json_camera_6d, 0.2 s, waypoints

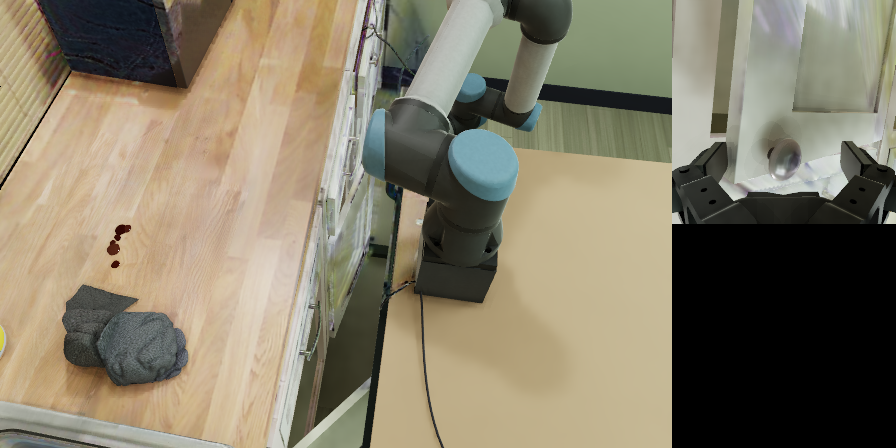R 129 -181 1589, -89 43 -13, 45 81 -39, 85. Camera 959, 0 -56 -83
{"arm": {"position": [0.129, -0.181, 1.589], "rotation": [0.059, 0.406, 0.912, 0.447, 0.806, -0.387], "gripper": 0.085}}

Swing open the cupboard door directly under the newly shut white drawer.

{"arm": {"position": [0.159, -0.169, 1.577], "rotation": [0.054, 0.453, 0.890, 0.485, 0.767, -0.419], "gripper": 0.085}}
